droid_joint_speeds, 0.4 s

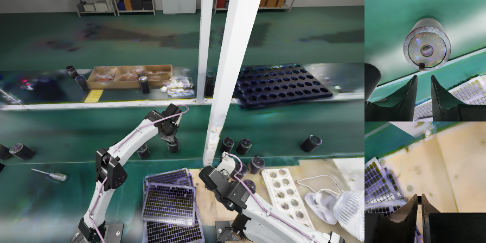R joints 47 50 35 -43 31 63, 192 -194 107, 69 -2 -73, -31 -91 -27, 5. L joints -39 133 132 -66 -6 -15, 399 -3 123, 36 -15 -92, -39 -92 0, 17. Camera -56 -66 852, 62 0 -78, -2 -100 -1

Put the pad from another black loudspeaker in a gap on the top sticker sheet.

[0.26, 0.91, 0.22, 0.25, -0.32, -0.15, 0.98, 0.00, 0.03, 0.01, 0.00, 0.00, 0.01, 0.81]
